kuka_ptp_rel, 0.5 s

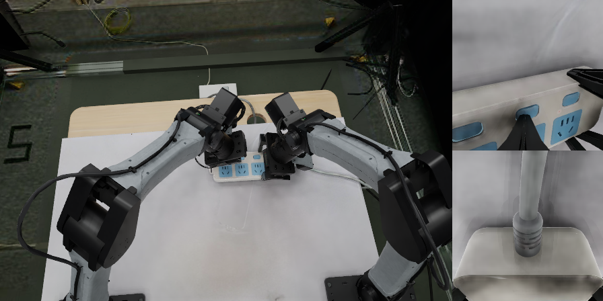R joints 26 110 71 -41 -18 117, 321 -100 24, 2 34 -94, -100 0 -2, 70. L joints -39 124 95 -45 19 -42, 336 -31 44, 0 -41 -91, 1 -91 41, 0. Camera 51 20 812, 37 -3 -93, -8 -100 0

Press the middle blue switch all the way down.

R: PTP_REL {A1 0.00, A2 -0.18, A3 -0.21, A4 0.20, A5 -0.52, A6 0.01}
R: GRIP(29.7)
L: PTP_REL {A1 -0.08, A2 1.96, A3 0.78, A4 -0.17, A5 -0.10, A6 -0.08}
